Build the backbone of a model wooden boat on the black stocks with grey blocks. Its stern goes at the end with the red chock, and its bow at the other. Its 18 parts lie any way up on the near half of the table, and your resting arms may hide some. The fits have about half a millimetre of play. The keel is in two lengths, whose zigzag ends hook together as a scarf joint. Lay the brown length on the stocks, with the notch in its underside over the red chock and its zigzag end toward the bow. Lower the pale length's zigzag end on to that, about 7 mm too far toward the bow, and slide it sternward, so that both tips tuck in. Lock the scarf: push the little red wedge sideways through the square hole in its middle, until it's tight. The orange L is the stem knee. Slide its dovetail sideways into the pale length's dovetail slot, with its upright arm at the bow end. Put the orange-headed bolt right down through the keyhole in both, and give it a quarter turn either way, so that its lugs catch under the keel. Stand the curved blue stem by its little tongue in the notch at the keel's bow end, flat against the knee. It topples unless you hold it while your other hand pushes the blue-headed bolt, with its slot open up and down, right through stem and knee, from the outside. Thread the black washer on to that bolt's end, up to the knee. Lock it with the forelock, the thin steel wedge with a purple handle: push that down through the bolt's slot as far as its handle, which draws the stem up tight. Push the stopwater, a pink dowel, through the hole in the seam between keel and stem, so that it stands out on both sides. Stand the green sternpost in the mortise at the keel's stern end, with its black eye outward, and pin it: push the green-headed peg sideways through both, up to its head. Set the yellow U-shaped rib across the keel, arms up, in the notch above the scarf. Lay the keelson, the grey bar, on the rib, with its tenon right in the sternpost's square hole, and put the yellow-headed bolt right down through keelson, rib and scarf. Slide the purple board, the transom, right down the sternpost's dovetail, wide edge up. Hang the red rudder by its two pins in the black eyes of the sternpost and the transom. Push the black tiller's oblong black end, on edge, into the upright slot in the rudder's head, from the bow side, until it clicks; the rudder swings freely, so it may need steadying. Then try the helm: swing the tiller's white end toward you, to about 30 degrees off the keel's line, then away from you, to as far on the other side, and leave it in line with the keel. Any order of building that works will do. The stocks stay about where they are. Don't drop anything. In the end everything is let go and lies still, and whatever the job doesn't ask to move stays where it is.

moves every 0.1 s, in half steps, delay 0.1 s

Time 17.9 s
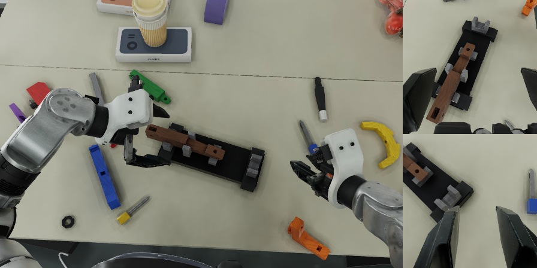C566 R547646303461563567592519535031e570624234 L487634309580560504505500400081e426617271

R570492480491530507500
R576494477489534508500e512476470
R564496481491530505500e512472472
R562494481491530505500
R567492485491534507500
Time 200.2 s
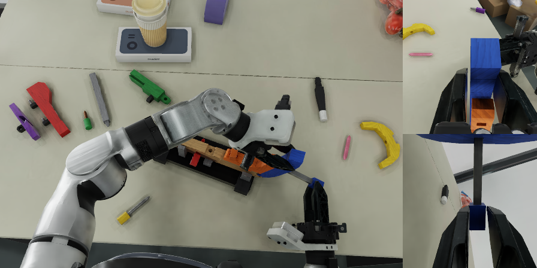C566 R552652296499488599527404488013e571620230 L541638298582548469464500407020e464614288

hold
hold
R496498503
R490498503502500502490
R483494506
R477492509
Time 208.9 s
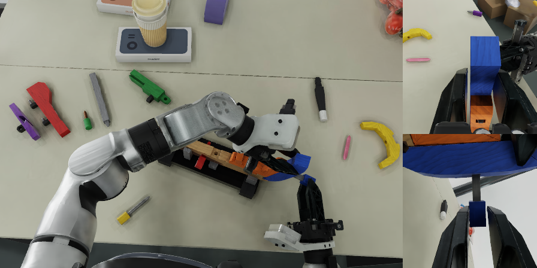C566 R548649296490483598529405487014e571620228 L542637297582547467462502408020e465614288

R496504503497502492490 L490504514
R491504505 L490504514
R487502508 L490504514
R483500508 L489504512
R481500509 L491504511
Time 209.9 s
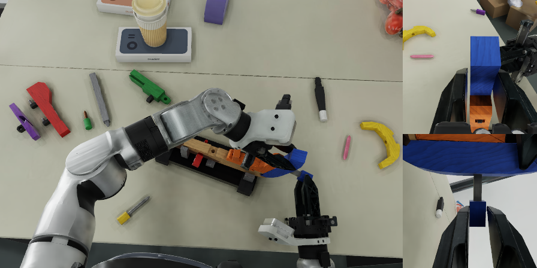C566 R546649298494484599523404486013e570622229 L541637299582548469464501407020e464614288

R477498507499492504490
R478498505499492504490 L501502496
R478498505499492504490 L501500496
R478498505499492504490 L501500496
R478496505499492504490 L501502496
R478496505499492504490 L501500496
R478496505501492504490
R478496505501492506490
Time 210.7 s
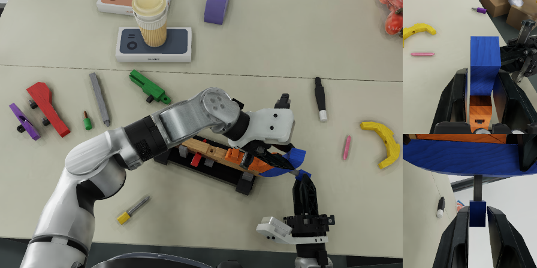C566 R546649299494485599522403487013e570622229 L541637299582549469465501406020e464613288

R480496503501492506490
R480496505501492504490
R482496504501494504490
R490498499
R494500499
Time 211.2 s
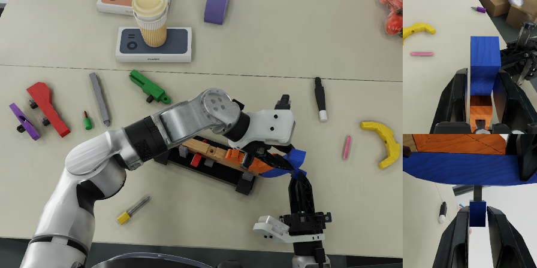C566 R544649299492485599524404488013e570622229 L541638299582549469464501407020e464614288

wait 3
R500500498
R502502500498500500490
R504504499496498501490
R506504499494498501490
R508506501494500501490
R510508501492502501490
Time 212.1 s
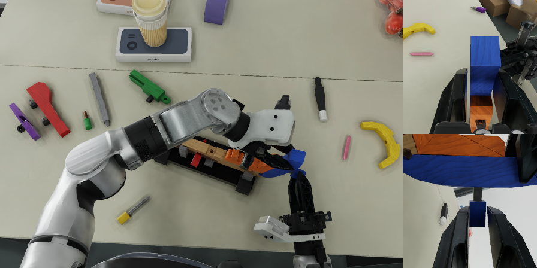C566 R544649299490486599525404489013e571622229 L541638299582549469464501407020e464614288

R512508500492502501490
R514508500492502499490
R510510499494504499490
R508510499496504499490
R506508499496504499490
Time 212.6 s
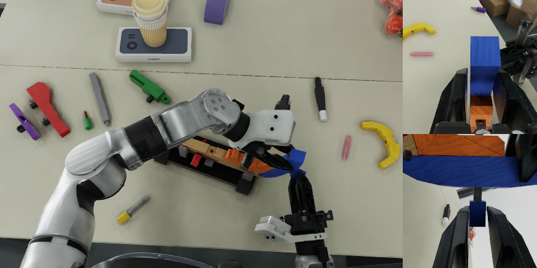C566 R544649299489488599526404491013e571621229 L541638299582549469464501407020e464614288

R504506499496504499490
R504504501496504499490
R502502502496504499490
R503504504
R501504506
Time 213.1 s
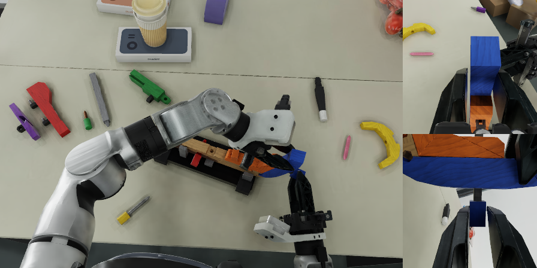C566 R543649299490489599525404491013e571621229 L541638299582549469464501407020e464614288

R499506506
R501506504
R502506502
R500504500
R498502502
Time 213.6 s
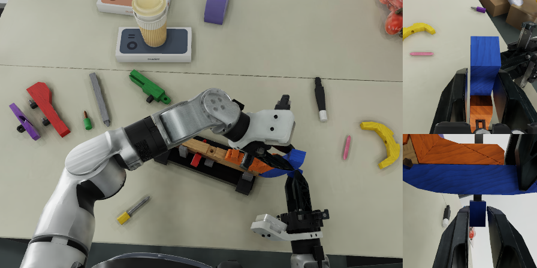C566 R542648300490488599526404491013e570622230 L541638299582549469464501407020e464614288

R499502504
R501504504
R503506504
R504506501
R506506501
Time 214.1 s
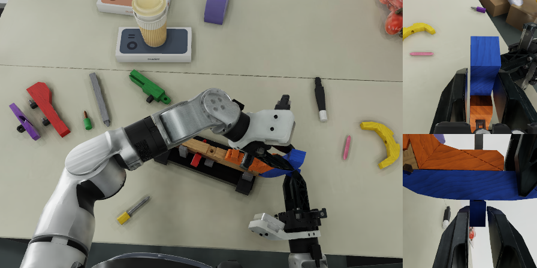C566 R541648300490488599526404492013e570622230 L541638299582549469464501407020e464614288

R506506501
R506506501
R506506501
R506506501
R506506501
R504504501
R504504501
R504504499
R504504499
R502502500
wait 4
R502502500500500500514
R502502500500500500514
R502500500500500500510
R498490500
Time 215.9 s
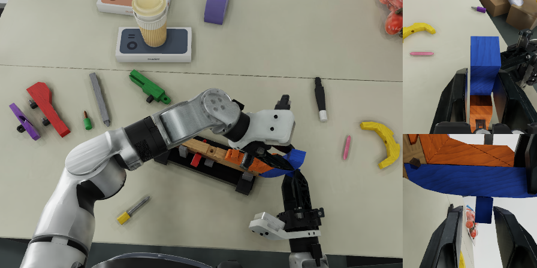C566 R542650300490492599524403495026e570622230 L541638299582549469465501407020e464614288

R496490501
R496490501
R496490501
R496492501
R498494500
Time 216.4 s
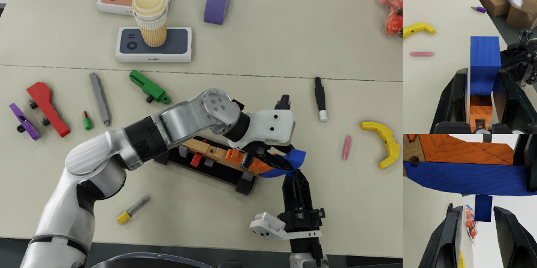C566 R542650300490491599525403494026e570622230 L541638299582549469465501407020e464614288

R498496500
hold
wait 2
R502502488 L500500500500500500514
R505504475 L500498500500500500511
R507506463 L501500504500498500508
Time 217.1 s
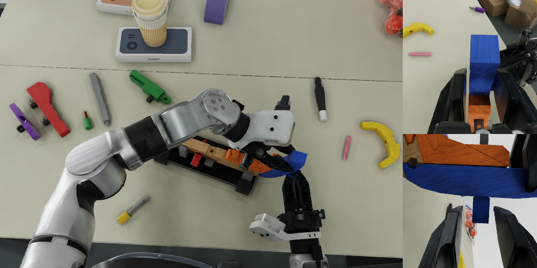C566 R542650298491491599525403493026e571621229 L540638298581549468463500407030e464614288

R506506459 L501500504
R502502459495494509500 L489494510
R499498462490490517500 L478486513
R493490467485486526500 L468480515
R492486473482486533500 L465478511
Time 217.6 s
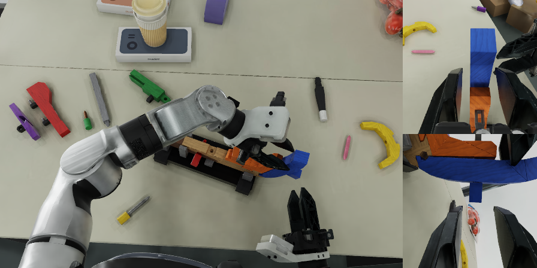C566 R543649290487494599532405498026e572615226 L537636300582549470465500406030e461612288

R487480478481484537500 L456484506499496510500
R485478482479484539500 L450490501501492520500
R484478484479484539500 L434500493500488526507
R486478486481486535500 L428508488500486528507
R488484489484490528500 L436512489501486524505
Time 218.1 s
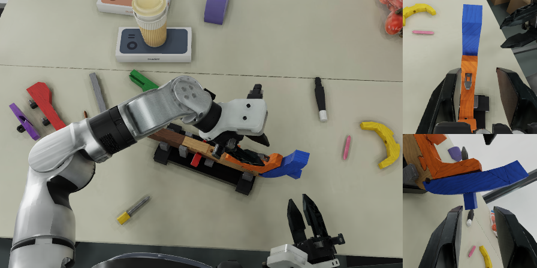C566 R540644286475502597553417515026e575605226 L524634301576559474471496405036e451608288

R488486489485492526500 L435516483501488524500
R488486489485492526500 L429518486501488524500
R490484489485490524500 L419520487500486526500
R492486487485490524500 L421522483500486526500
R492488485487492522500 L421524483500484526500
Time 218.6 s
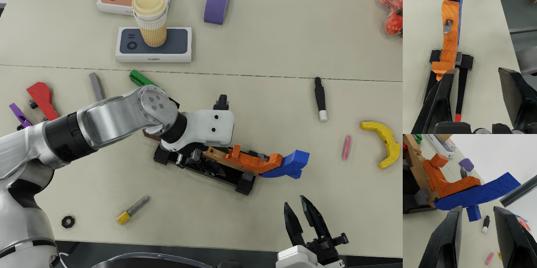C566 R538640284467505594565429527026e575599227 L508638297565573480480492402037e439604285

R492490485487492522500 L421524483500486526500
R494494485488494518500 L421524483502486526500
R496496484488494516500 L419526485502486526500e459496469
R498500484488496514500 L417528483502484526500e459496467
R500502488491498509500 L447518493502490518500
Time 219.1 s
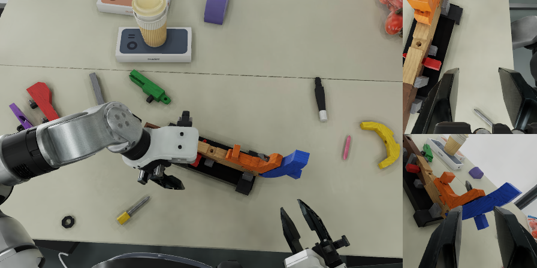C566 R535637281460506592572440535026e575595227 L491642292552584485491488401037e430601278

R503506492493500505500 L445514496502490518500
R503506492494500503500 L438520490501488520500
R503506490494500503500 L415526487502486526500
R503508492 L444520490500490518500
R503508492 L444522490500490518500
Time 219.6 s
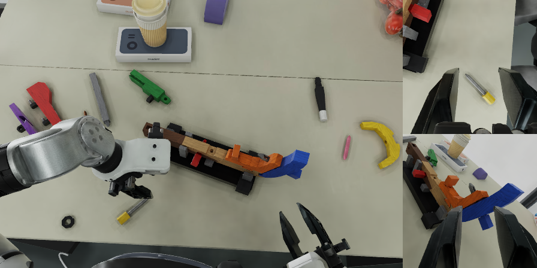C566 R535637280460506591574444536026e574594227 L478645290541591491500490400037e423598272

R503506492496500501500 L434526487499488522500
R501506490 L413532486500486528500
R501506492 L442524490499490520500
R501506494 L442524486499490520500
R501506496 L433526485499490522500
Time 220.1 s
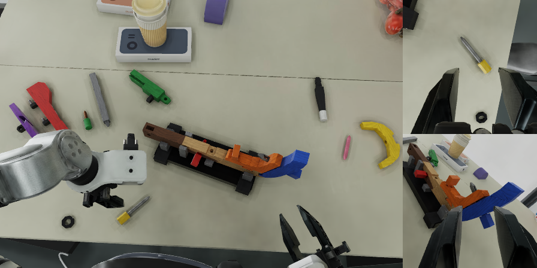C566 R535637279459506591575445537026e574594227 L466649287529595493507491401037e419595265

R503506495 L413532482500486528500
R503506495 L442524490500490518500
R502504498 L442526488499490520500
L434530489499488522500
L417534487502486528500
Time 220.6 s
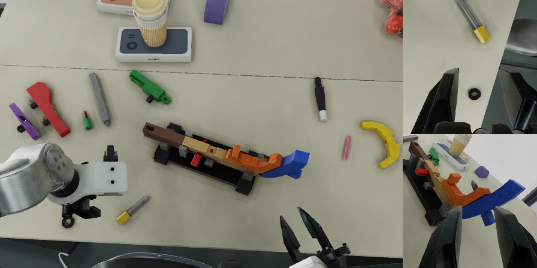C566 R535637279460507591575445537026e574594227 L453653283514599494516491402037e417592259

L442524492503490520500
L453522492502492518500
L457522494500492518500
L450524491501490520500
L454522492500490518500
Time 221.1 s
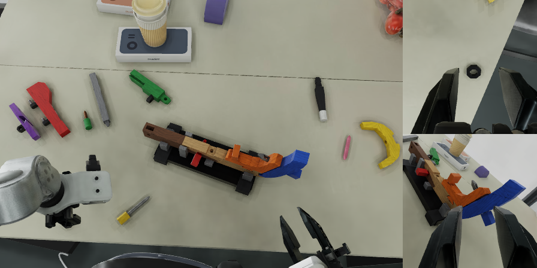C566 R535637279460507591575445537026e574594227 L443657281503600495522495403037e417591256

L463516493500492514500
L467516496500494512500
L469516496500494512500
L471518496500492514500
L471518496500492514500
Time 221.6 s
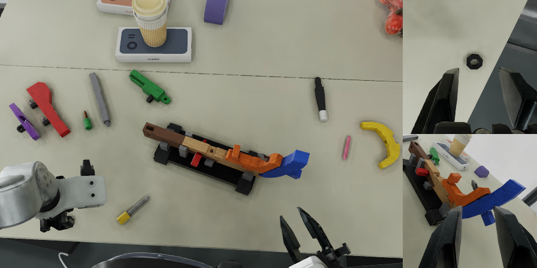C566 R535637279460507591575445537026e574594227 L440660280497600496525497403037e416591256

L475514493500492512500
L477514491497492510500
L479516493497494510500
L483514492497494508500
L483510494499494508500
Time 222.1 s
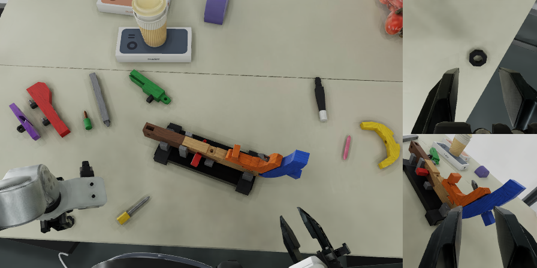C566 R535637279460507591575445537026e574594227 L438662280492600496527499404037e417593257

L483506494499496506500
L487506496
L487506496
L487506496
L490504497
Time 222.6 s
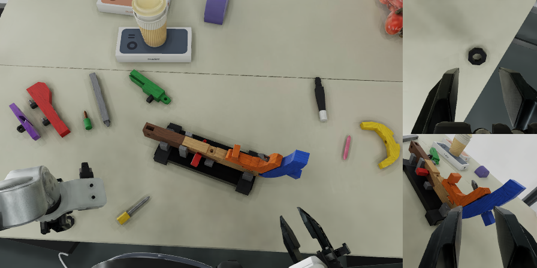C566 R535637279460507591575445537026e574594227 L437662279491599495528498404037e417593258

L492502499
L494502499
hold
hold
hold
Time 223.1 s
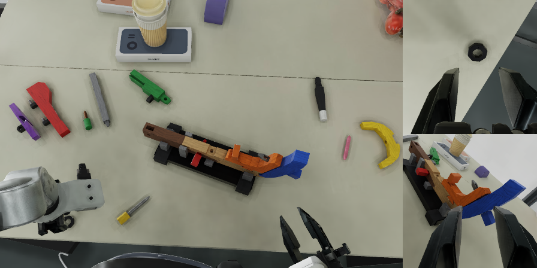C566 R535637279460507591575445537026e574594227 L436663279490599495529498404037e416593258

hold
L502506500500504500500
L500512500500508500500
L500520500500514500500
L500524502502516500500
L502524502500512498500
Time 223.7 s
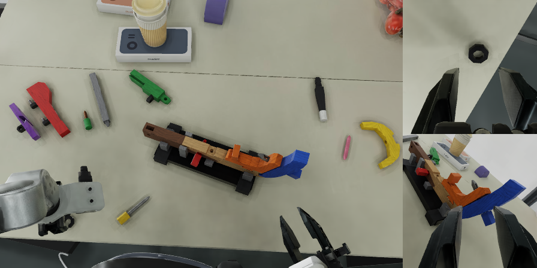C566 R535637279460507591575445537026e574594227 L435665279489599496523499403037e416594258

L502522502
L501520504
L500516502
L500516502
L500516500
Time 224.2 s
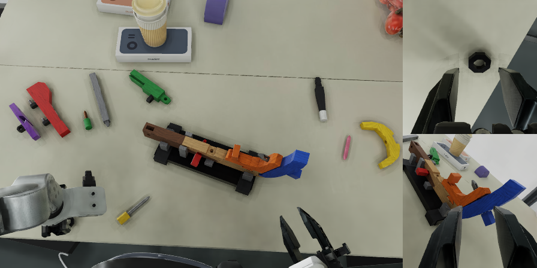C566 R535637279460507591575445537026e574594227 L435669279489599496521498402037e416596259

L502512500
L502506502
L502504502
L502504502
hold
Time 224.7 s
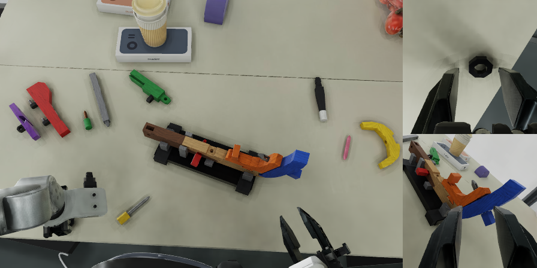C566 R535637279460507591575445537026e574594227 L435671279489599496521498402037e416597259

L502502500502500500474
L500500500502500500474
L502500498500500500484
L504500497500500500489
L504500499500500500489
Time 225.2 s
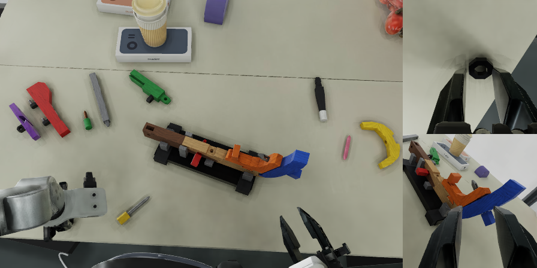C566 R535637279460507591575445537026e574594227 L435671280489599497520499402022e416598259

L502500502500500500489
hold
hold
hold
hold
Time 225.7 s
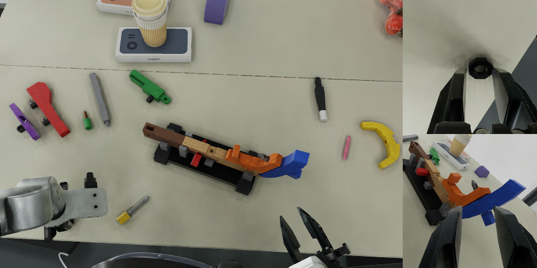C566 R535637279460507591575445537026e574594227 L435671280489599497520499402022e416597259

L502486500
L502472500
L508460499499502492490
L510456501500504488490
L532452514503508475490
L554450525504512469490
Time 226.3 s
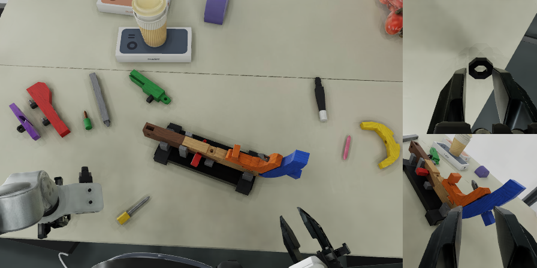C566 R535637279460507591575445537026e574594227 L437664281494600499519500402022e416593257

L580442537505514463490
L589438544505514461490
L599432541502514459490
L602430536502514459490
L591438530501512464490
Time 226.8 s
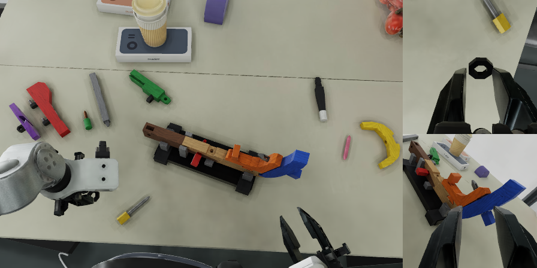C566 R535637279460507591575445537026e574594227 L456651290524597501507500400022e417592259

L580448527500510468490
L570454525500508472490
L572456526500508474490
L570458527500508474490
L570460527500508474490
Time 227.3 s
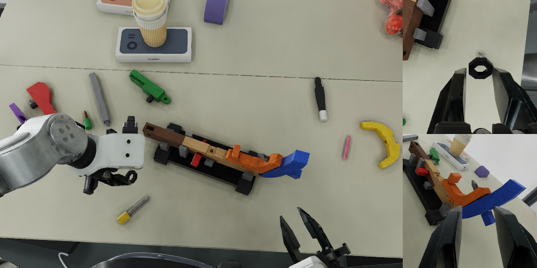C566 R535637279460507591575445537026e574594227 L474642295544590498498498400022e421595267

L571462529500508472490
L577462528500510470490e530532542
L570466527500510472490e532532540
L571470531502510471490
L570474537502510471490
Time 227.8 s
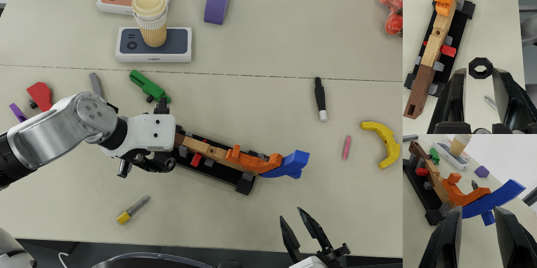C566 R535637279460507591575445537026e574594227 L490637299561579491490496401022e428602276

L567478531500512474490
L567484531500512472490
L569490531500514472490
L562494526500512474490
L556502523499512476490
